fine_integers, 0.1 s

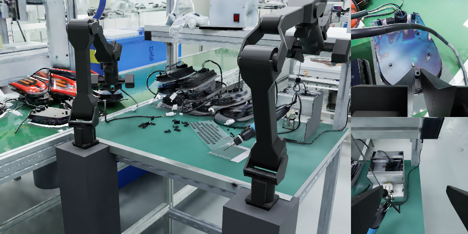R 349 -315 291, 78 -2 -62, -2 -100 0, 85. L 356 524 74, 48 46 -74, 68 -73 -1, 5. Camera -777 -592 489, 78 54 -32, 57 -82 0
34947,-31456,29078,28196,-302,13628,8546,35596,52395,7399,-25195,-9813,-9581,459

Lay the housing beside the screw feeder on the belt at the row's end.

34945,-31462,29094,28188,-298,13633,8547,35367,52231,7089,-25264,-9759,-9595,0
